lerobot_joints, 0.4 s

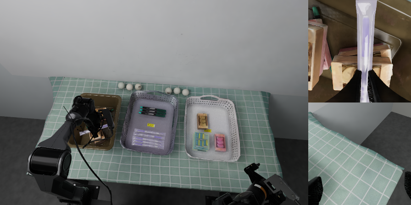R joints -61 24 -17 14 34 -13, 118 -445 183, 51 -64 -57, -78 -62 -1, 100. L joints 0 97 -63 -2 63 64, 295 287 104, 2 0 -100, -92 -40 -1, 8. Camera -30 0 980, 49 2 -87, 8 -100 2
{"right_j1.pos": -60.6, "right_j2.pos": 24.0, "right_j3.pos": -16.7, "right_j4.pos": 13.8, "right_j5.pos": 33.6, "right_j6.pos": -12.8, "right_grip.pos": 100, "left_j1.pos": 0.1, "left_j2.pos": 97.2, "left_j3.pos": -63.2, "left_j4.pos": -1.6, "left_j5.pos": 62.9, "left_j6.pos": 64.3, "left_grip.pos": 8}

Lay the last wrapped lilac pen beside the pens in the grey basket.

{"right_j1.pos": -60.6, "right_j2.pos": 24.0, "right_j3.pos": -16.7, "right_j4.pos": 13.8, "right_j5.pos": 33.6, "right_j6.pos": -12.8, "right_grip.pos": 100, "left_j1.pos": -19.6, "left_j2.pos": 101.5, "left_j3.pos": -77.6, "left_j4.pos": -1.9, "left_j5.pos": 68.7, "left_j6.pos": 61.6, "left_grip.pos": 0}
